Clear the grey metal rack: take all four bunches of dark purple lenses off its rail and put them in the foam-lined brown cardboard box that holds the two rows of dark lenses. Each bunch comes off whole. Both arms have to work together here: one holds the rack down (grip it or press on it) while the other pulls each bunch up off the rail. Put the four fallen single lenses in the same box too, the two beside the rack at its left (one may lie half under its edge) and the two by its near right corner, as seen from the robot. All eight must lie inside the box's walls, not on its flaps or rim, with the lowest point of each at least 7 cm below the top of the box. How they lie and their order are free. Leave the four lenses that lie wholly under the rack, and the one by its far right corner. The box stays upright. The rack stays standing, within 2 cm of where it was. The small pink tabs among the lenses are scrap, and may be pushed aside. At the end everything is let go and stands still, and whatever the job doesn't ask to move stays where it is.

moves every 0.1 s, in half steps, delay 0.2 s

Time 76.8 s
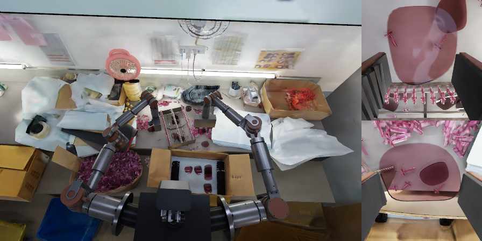C559 R542791402501598481600499500058e597709362 L462792412499600500475500597049e401739371

R493488457507500498500e531476496
R496488449508500496500e532474494
R495488441510498497500e535472494
R498488433508498499500e539470492
R503488427507498500500e540470490
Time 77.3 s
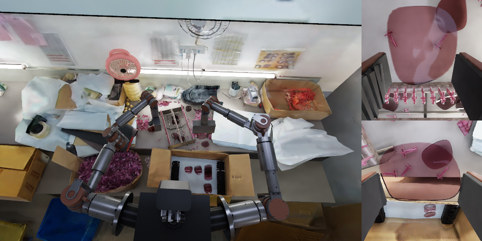C559 R541789389504599488600496500058e605703361 L462792412499600500475500597049e401739371

R510490422509498502500e541470489
R513490417509500502500e540472488
R518492418507498500500e537474488
R519494419506498502500e533476487
R522494421e533478487
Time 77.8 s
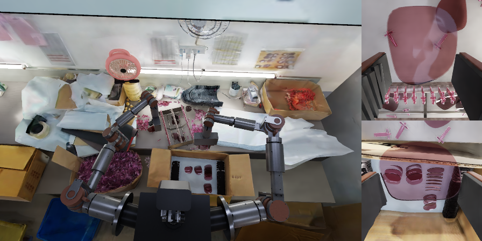C559 R543786365503600497600497500058e615695358 L462792412499600500475500597049e401739371

R525496428503498502500e530480487
R521498440e526484489
R519498449502498501500e520488490
R515498461e516490492
R510498477e511494496
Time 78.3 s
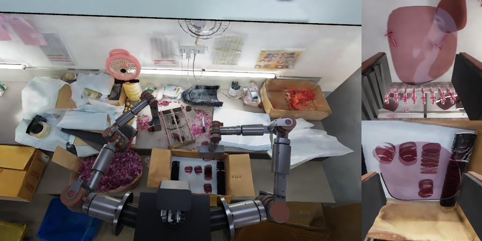C559 R548785349501600499600499501058e621691356 L462792412499600500475500597049e401739371

R504500495e507498498
hold
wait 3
R498512499e496510505
R495550494502504497500e481538518
R489594484500506493500e457574533
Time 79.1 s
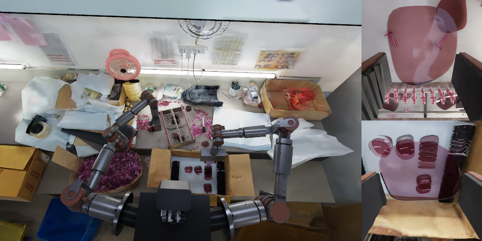C559 R549786347500600500600500501058e620694357 L462792412499600500475500597049e401739371

R479626469500504493500e441608538
R470646447499504494500e430634535
R457646427498504499500e426646521
R452638411498504503500e431650505
R450616407497502508500e440636492
